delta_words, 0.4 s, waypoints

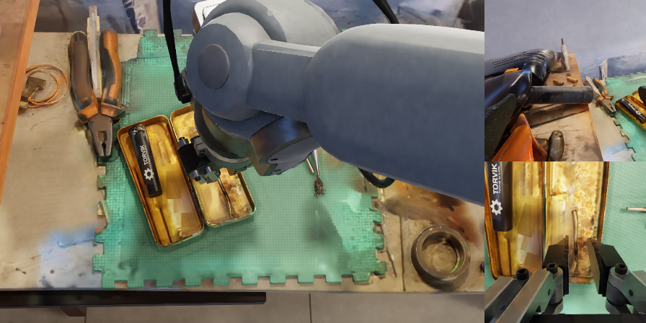R 19 675 248, -4 99 9, 92 0 38, 20. L -225 485 117, 9 27 96, 99 2 -10, 100. Camera 705, 6 93 36, 100 -6 0

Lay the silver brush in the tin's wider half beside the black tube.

R right 56 up 28 away 27 tipaway 1 cw 9 tipleft 1 open 2
